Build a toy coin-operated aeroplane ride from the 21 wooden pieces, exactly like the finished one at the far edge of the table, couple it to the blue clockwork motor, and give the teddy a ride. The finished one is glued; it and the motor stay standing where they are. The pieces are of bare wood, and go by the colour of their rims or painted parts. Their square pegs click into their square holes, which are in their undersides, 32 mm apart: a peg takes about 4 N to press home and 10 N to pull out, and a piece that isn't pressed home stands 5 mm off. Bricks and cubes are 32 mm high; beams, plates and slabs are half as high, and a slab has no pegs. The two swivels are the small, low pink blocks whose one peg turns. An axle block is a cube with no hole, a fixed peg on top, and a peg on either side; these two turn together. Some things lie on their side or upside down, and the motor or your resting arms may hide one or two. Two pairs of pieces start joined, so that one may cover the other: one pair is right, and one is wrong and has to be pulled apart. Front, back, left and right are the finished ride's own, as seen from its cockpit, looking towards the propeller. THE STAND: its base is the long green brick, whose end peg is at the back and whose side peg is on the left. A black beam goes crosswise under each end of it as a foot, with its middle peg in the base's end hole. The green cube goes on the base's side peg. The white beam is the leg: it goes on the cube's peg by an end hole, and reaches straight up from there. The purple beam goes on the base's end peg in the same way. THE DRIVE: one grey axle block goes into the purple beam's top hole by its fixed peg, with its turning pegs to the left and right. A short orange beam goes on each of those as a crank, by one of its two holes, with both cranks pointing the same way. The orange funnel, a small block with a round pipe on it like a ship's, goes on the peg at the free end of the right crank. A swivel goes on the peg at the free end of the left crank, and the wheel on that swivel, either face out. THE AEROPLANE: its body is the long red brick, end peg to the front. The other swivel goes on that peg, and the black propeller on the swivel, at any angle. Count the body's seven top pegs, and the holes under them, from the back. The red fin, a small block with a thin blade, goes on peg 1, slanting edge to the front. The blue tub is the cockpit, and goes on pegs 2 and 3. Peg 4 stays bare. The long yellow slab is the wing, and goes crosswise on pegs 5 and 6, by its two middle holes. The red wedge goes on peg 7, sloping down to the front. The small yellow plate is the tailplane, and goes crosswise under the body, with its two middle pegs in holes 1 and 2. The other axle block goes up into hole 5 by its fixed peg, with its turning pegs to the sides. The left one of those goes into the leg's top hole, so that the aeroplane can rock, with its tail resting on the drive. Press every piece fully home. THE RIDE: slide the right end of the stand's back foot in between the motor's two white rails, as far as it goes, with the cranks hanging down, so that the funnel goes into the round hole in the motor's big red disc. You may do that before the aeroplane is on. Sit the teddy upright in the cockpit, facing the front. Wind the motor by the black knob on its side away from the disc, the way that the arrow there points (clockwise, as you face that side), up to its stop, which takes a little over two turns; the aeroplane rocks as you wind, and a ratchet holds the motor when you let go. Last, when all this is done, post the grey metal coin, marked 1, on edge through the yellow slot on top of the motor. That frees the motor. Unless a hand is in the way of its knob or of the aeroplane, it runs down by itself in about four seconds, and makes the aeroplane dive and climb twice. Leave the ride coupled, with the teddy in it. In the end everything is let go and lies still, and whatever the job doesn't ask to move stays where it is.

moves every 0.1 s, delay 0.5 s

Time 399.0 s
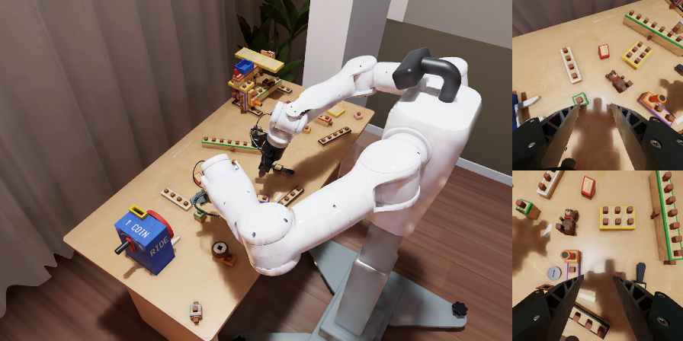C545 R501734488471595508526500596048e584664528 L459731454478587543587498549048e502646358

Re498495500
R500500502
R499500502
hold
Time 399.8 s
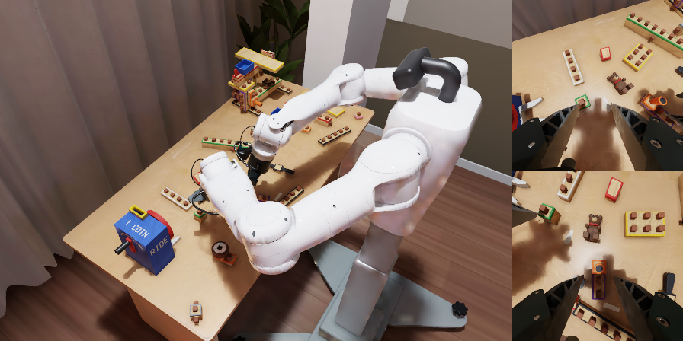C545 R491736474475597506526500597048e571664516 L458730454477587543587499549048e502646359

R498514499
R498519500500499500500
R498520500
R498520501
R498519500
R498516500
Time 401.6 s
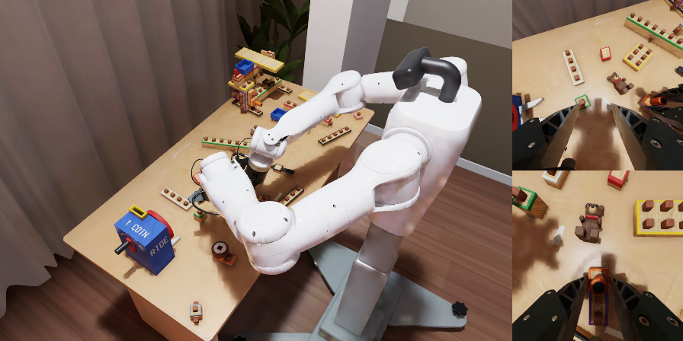C545 R488749475474596506525500597030e570668512 L458730454477587543587499549048e502646359

hold
R501490500
R501479500
R509478517
R517482534500501501490
R528491551501503500490
R531494556501503501490
R534497558500503501490
R534497558500503500490e548498531
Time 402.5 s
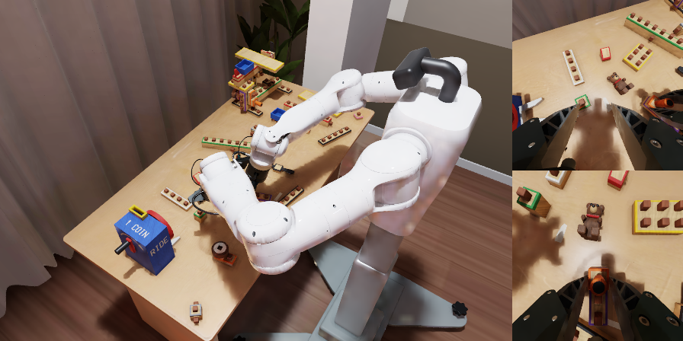C545 R490745475475597506525500597030e572667515 L458730454477587543587499549048e502646359

R534497558501503500490e548497526
R534498556500503500490
R535498557500503500490
R534498558500504500490
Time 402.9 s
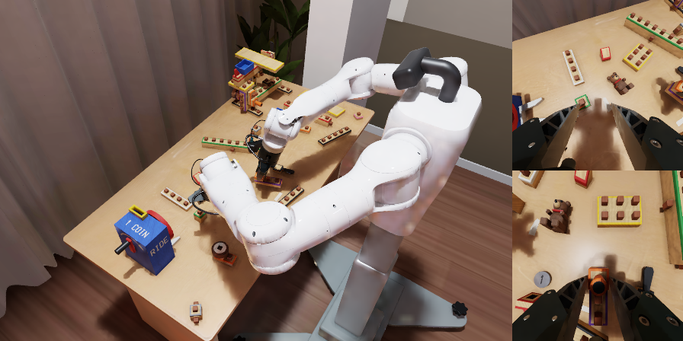C545 R501743493475597507527500596030e584664528 L458730454477587543587499549048e502646359

R535498558500504500490
R535498557501503500490
R535497558501503500490
R535498557501503500490
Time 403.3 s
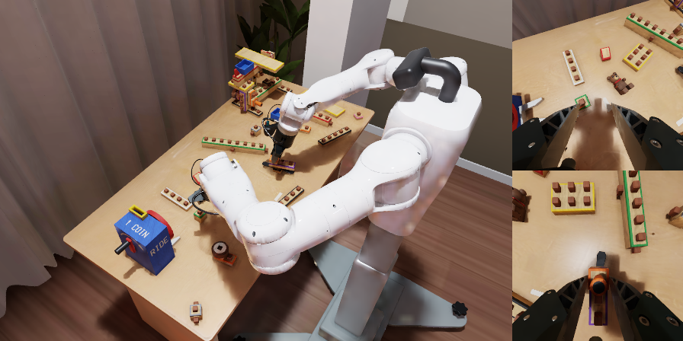C545 R515742514475597508529500596030e602662538 L458730454477587543587499549048e502646359

R534498557501504500490
R534498555500504500490
R528497547501503500490
R523497540501503500490
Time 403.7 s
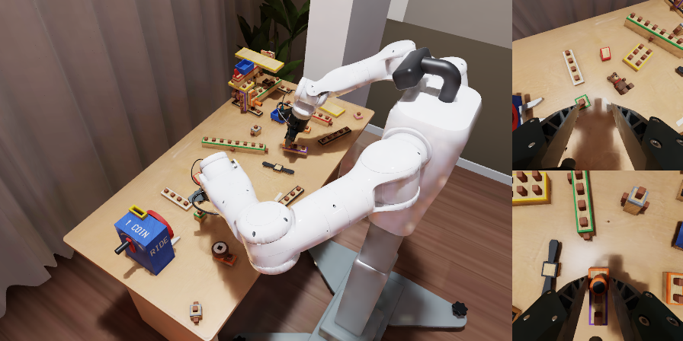C545 R528743536476597508532500595030e619657542 L458730454477587543587499549048e502646359

R516497528
R513497523
R506498512
R501498506e499494501
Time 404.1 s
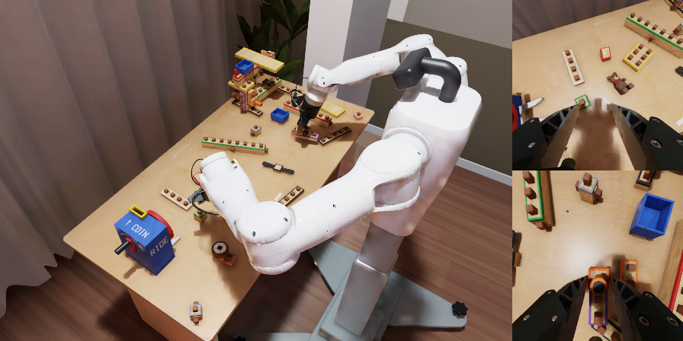C545 R542743556476597509535500594030e631653543 L458730454477587543587499549048e502646359

R499498502e498494501
R498496502
R497496502
R498498501
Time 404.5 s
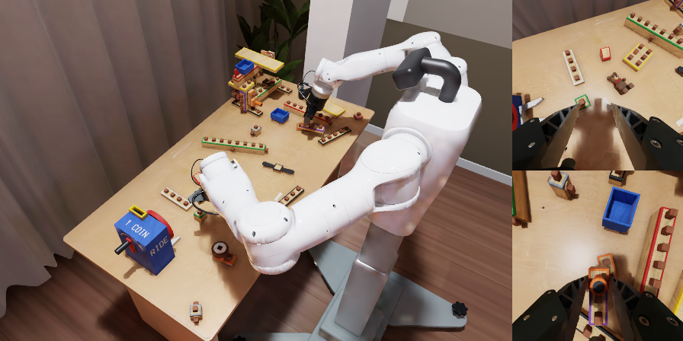C545 R548743566476597510537500593030e635650543 L458730454477587543587499549048e502646359

R499498501
R499499501
R500499504500493501490
R502499506500485501490
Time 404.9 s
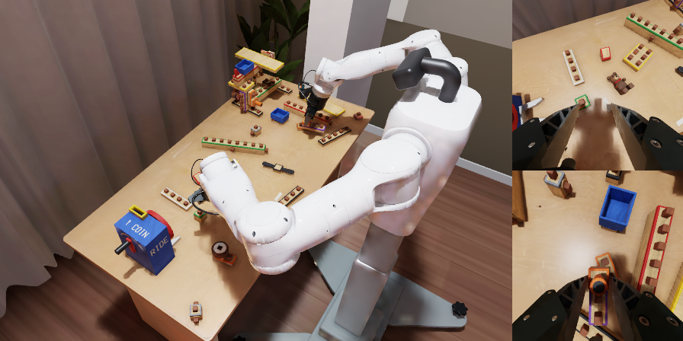C545 R549743567477597510537500593030e635649543 L458730454477587543587499549048e502646359

R506499511500481500490
R506500512499480500490
R505499512500484500490
R503499509500488500490
R500500504500494500490
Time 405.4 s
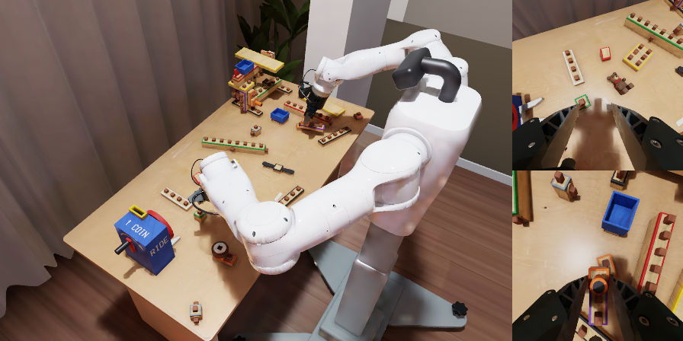C545 R548742567475596509532500595030e635649543 L458730454477587543587499549048e502646359

R500500502
hold
hold
hold
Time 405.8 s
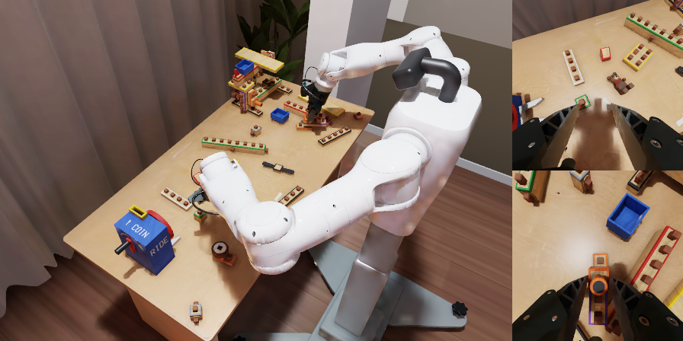C545 R550742571473596500503501600030e635647544 L458730454477587543587499549048e502646359

R487503500
R475506500
R480507499
R493509498
R502508499
R502504500
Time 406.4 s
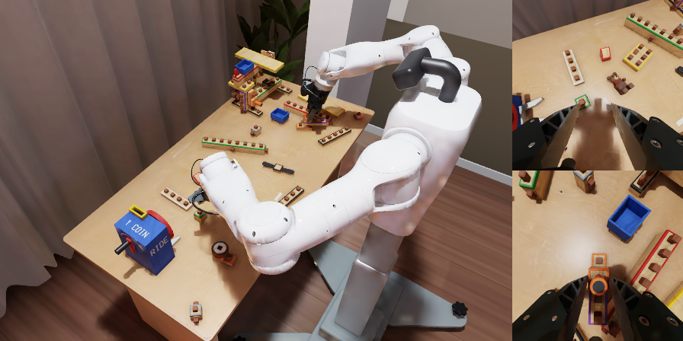C545 R550742572473596499500501600030e633646544 L458730454477587543587499549049e502646359

R501502500
R502502499
R502502499
R502502500
